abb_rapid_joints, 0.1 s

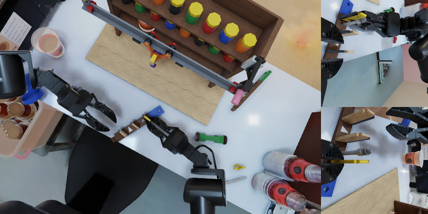R joints 9 -38 18 -112 -6 13 53, 330 -70 41, 17 84 -51, 98 -20 1, 6. L joints -32 68 -66 -119 30 1 -45, 255 53 107, -18 -85 -50, -98 20 0, 28. Camera 303 -47 840, 12 -4 -99, 47 -88 9
T_ROB_R: MoveAbsJ [9.0,-38.2,17.7,-112.1,-6.3,13.2,53.0], vmax, fine, tool0;
T_ROB_R: g_MoveTo 5.9;
T_ROB_L: MoveAbsJ [-31.7,67.6,-66.0,-118.9,29.9,1.5,-45.1], vmax, fine, tool0;
T_ROB_L: g_MoveTo 28.0;

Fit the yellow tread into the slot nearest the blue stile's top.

T_ROB_R: MoveAbsJ [8.8,-37.8,18.1,-110.8,-5.9,12.3,52.9], vmax, fine, tool0;
T_ROB_R: g_MoveTo 0.0;
T_ROB_L: g_MoveTo 28.2;
